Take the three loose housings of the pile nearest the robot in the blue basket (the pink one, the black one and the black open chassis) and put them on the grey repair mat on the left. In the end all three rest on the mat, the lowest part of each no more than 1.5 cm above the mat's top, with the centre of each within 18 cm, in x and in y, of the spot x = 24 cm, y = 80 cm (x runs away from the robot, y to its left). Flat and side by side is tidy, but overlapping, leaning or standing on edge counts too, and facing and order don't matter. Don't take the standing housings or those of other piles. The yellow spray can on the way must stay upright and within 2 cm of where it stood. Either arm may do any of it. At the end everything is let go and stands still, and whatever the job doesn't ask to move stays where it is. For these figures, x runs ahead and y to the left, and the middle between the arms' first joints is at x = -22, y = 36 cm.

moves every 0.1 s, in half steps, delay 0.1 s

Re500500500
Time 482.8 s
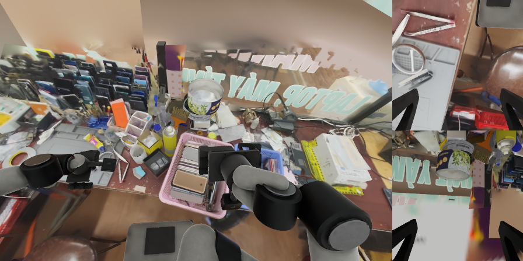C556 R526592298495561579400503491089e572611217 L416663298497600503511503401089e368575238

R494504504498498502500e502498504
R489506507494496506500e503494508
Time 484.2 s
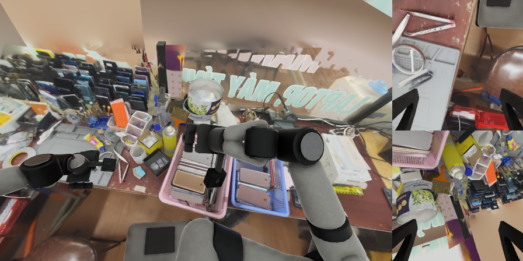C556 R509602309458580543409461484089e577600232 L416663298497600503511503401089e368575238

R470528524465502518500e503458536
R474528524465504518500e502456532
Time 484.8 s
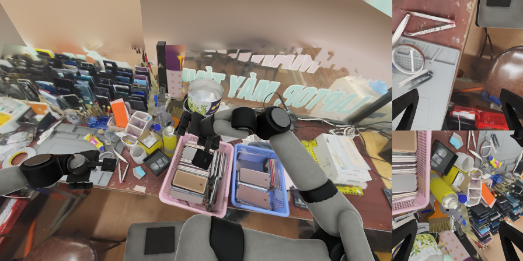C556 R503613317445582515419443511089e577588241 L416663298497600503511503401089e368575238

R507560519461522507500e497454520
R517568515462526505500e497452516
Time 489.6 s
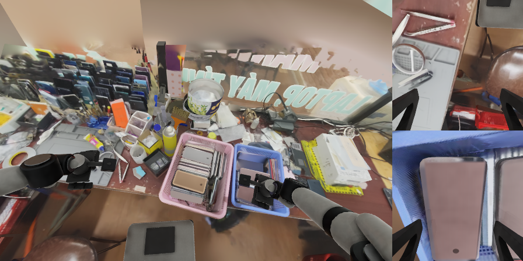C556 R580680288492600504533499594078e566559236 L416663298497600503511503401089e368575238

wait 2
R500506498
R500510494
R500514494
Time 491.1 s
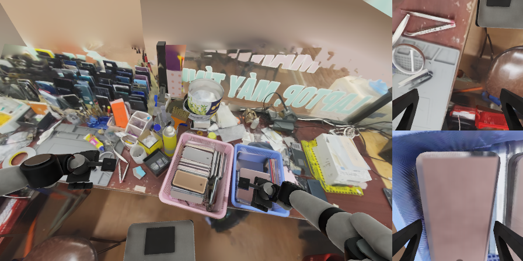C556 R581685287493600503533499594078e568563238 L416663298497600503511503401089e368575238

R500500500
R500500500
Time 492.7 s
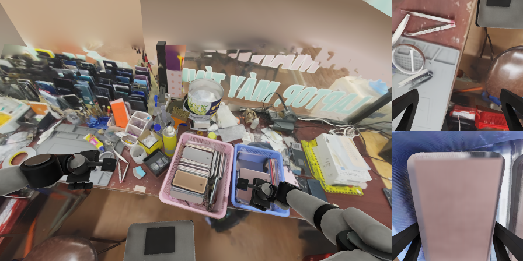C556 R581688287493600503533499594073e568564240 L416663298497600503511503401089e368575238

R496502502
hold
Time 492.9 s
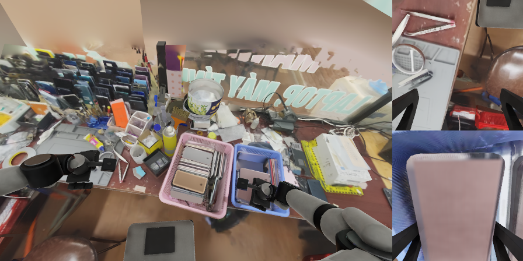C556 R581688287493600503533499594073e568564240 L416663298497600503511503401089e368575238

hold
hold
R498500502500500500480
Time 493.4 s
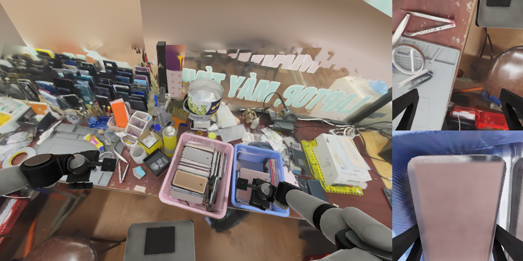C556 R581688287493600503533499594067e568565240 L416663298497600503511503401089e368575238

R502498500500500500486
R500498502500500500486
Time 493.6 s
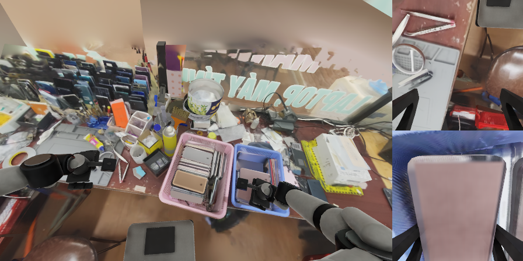C556 R580688287493600503533499594067e567564240 L416663298497600503511503401089e368575238

R500490500
R504482502
R506452502 L504496502501500490500
R512424503 L510494503501500480500
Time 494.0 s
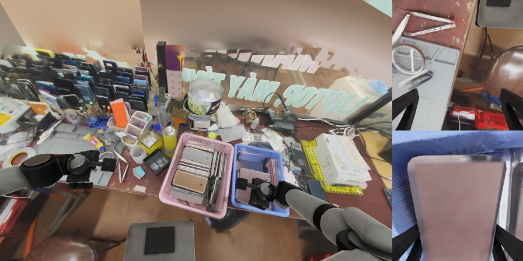C556 R579685287491600502532501595067e567562238 L417662298500600502510502401089e368575237

R515396509 L510490505504500470500e496468468
R513382511502502498490 L516490501503500462500e499464464
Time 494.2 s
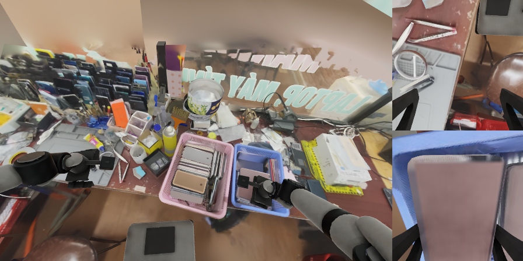C556 R579676288491600502532501595067e567558231 L419661298511599504509502400089e367572235

R475392516505500512490 L507484509503498462500
R445408516506498523490 L505482512505498462500
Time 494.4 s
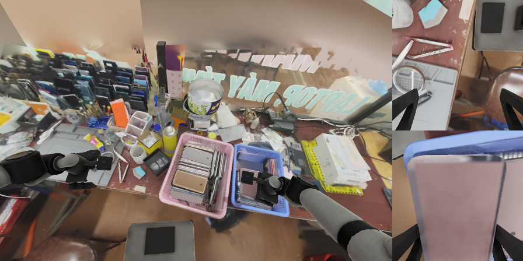C556 R578665288489599503532501595067e566555224 L421660299525597504509502400089e367570231

R411438518508494533490 L510488507503498460500
R392456522509492539490 L510492505501498460500
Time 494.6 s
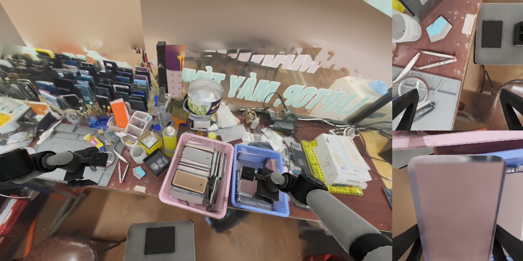C556 R569659290477597504530503595067e566554220 L423658299540592505509501400089e367568229

R388470520507492543490 L509490509503498460500
R389476516505494542490 L511488509503498460500
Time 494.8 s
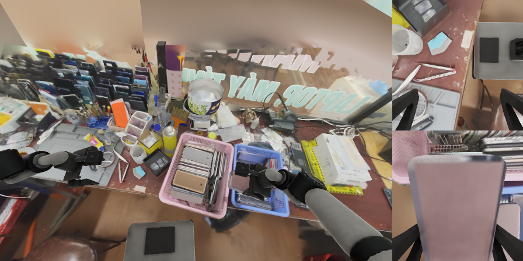C556 R557656293462592506526504596067e566554220 L425656300553585505508501400089e366568227

R389480514505494540490 L512488507503498460500
R385480514505492540490 L512488507503498460500
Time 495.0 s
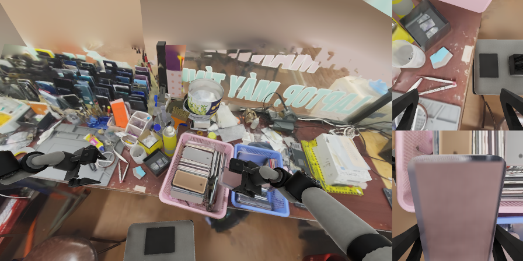C556 R546654293449586506524507597067e566554221 L427655301565576507509501400089e366569227

R382476520505490540490 L514490505501498458500
R382476520507490541490 L514490507501500458500
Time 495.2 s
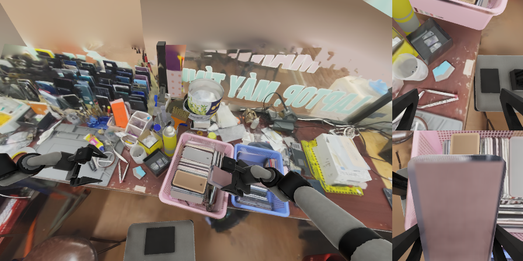C556 R534652295437577506520509598067e566555224 L428653302575565508510501400089e365571227

R382476520507490543490 L514490505501502460500
R382478518505492542490 L520486505503502458500
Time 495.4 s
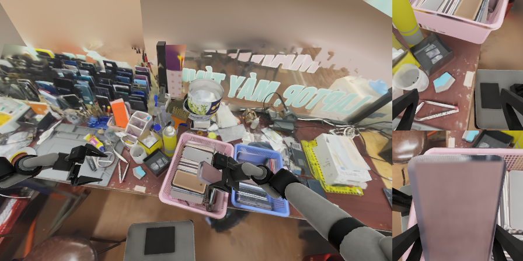C556 R522649297426567506515509598067e567556229 L429652302584554508509501400089e365574229

R383480516505492542490e510534551 L520486505503500458500
R379478513505490542490e510542555 L520488505501500458500
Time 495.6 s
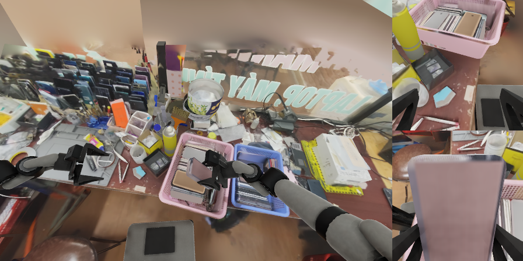C556 R510647299417555505511509599067e567559234 L431650303591540509509501400089e364578230

R383480510505492542490 L520488505501502458500
R387486508503492540490 L520488505503502458500
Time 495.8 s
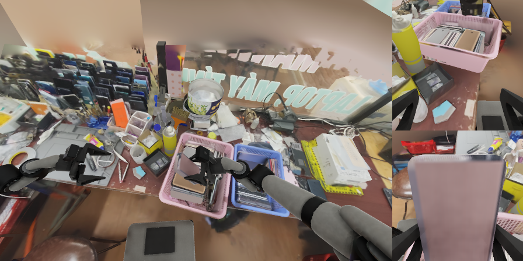C556 R499645300410542503508508599067e568564240 L433648303596526509509500400089e364584232

R379476513505490542490 L520488505503502458500
R378472519507492545490 L520488505501502458500
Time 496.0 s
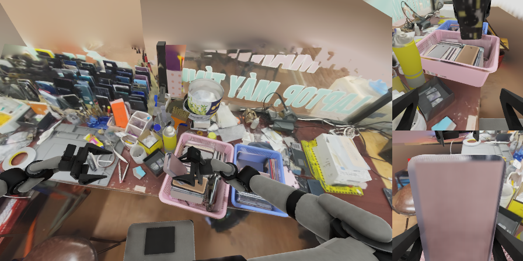C556 R487643302404528501503508600067e567570247 L435647304599512508508500400089e365589233

R382478518505492542490 L520486507503502456500
R385482514503492542490 L520486505503500456500
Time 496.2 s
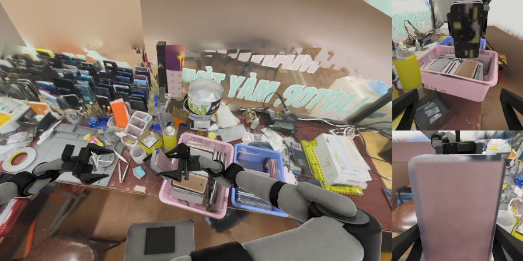C556 R475641304401514499500505600067e565577255 L437645305600497507507500400089e365596235

R393480512505492538490 L518490505501500462500
R405480511506492534490 L516490503502502466500
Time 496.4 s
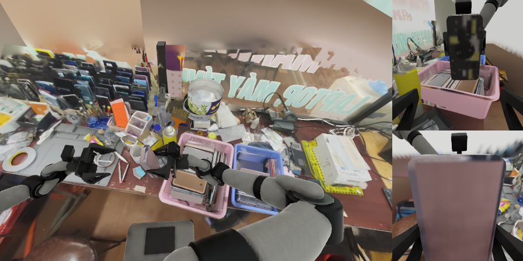C556 R464639305400500496496504600067e562585261 L439644305598483507507499400089e367602236

R427486507502494526490e474574532 L510490505504500474500
R443486506502496522490e477562520 L508494505502500478500
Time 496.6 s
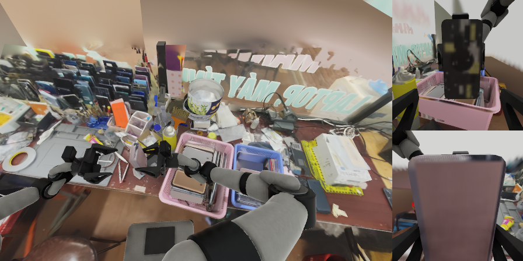C556 R457637307401490495494502600067e559593265 L440642306596473507507500400089e368607236

R464494499501496514490 L504498502501500486500
R476496496501496508490 L502498504501500492500
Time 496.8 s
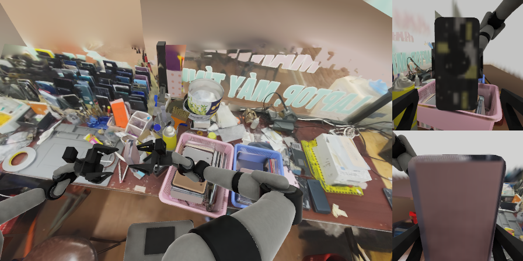C556 R452637307401485494493502600067e557597267 L441642306594468507507499400089e369609236

R492494501
R498492504 L498500504
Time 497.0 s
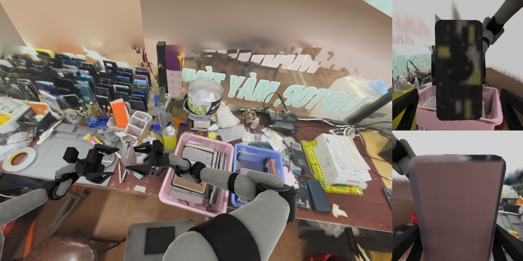C556 R451637307402484494493502600067e556599267 L441642306594466506506500400089e369610236

R500494502
R500494502
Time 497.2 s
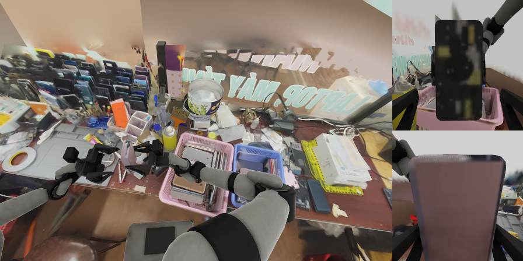C556 R451637307402484494493502600067e556599267 L441642306594466506507500400089e369611236

R500494502
R498494502
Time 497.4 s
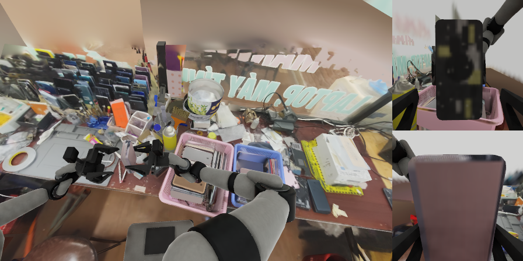C556 R451637307402483494493502600067e556599267 L441642306594466506507500400089e369611236

R498496502
hold
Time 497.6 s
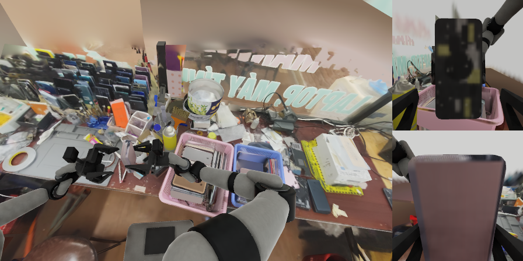C556 R451636307402483493493502600067e556599268 L441642306594466506507500400089e369611236

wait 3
L514500501
L530502502
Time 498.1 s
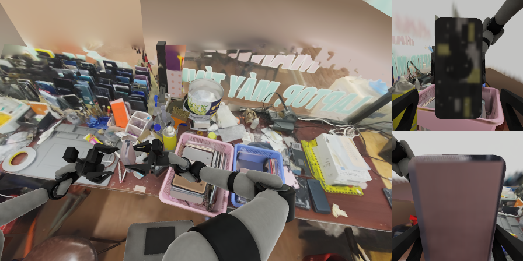C556 R451636307402483493493501600067e556599268 L441642306594466506507500400089e370611237

L548504503
L556504502
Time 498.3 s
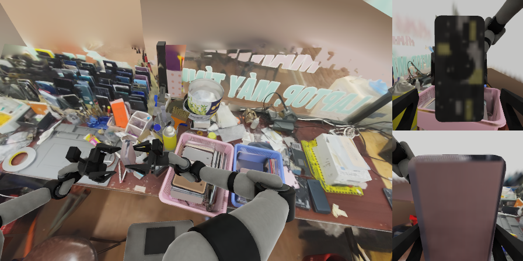C556 R451636307402483493493501600067e556599268 L445642307594466507507501400089e371613238

L552504500
L542502501
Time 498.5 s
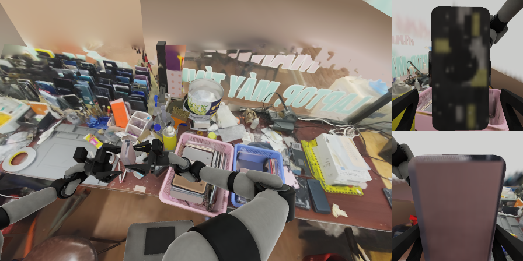C556 R451636307402483493493501600067e556599268 L450643307594466507507500400089e372615239

L532500500
L526500500
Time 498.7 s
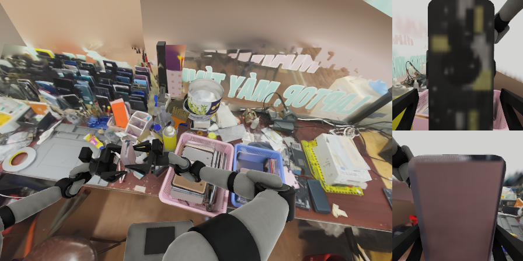C556 R451636307402483493493501600067e556599268 L453643308594466507507500400089e373616239

L518502497
L514500497
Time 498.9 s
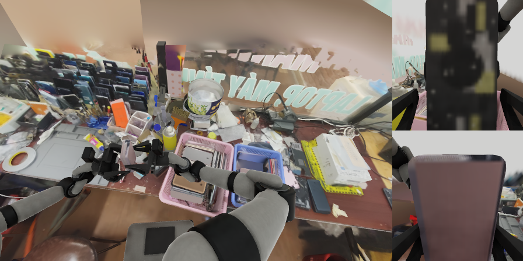C556 R451636307402483493493501600067e556599268 L454643308594466507507500400089e373616240

L508500497500500500464
L506500498500500500464
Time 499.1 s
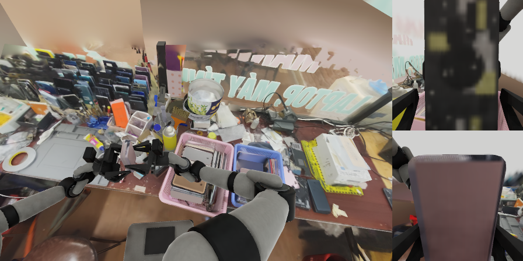C556 R451636307402483493493501600067e556599268 L454643308594466507507500400076e373617240

L506500496500500500477
L504498498500500500486
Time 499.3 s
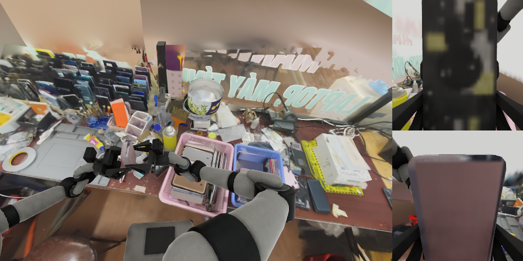C556 R451636307402483493493501600067e556599268 L455643307594466507507500400067e373617240

L504498498500500500486
L504500498500500500486
hold
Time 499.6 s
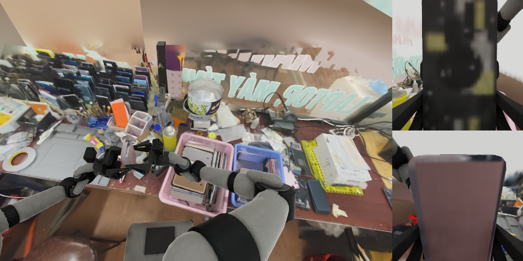C556 R451636307402483493493501600067e556599268 L455643307594466507507500400067e373617240

hold
hold
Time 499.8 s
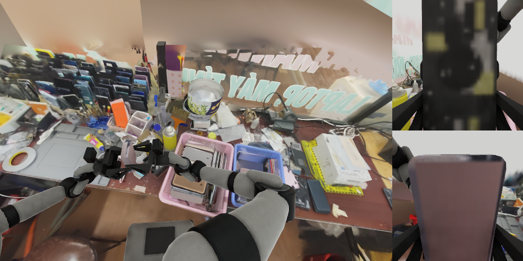C556 R451636307402483493493501600067e556599268 L455643307594466507507500400067e373617240

hold
R500500498500500500519
R500500498500500500519
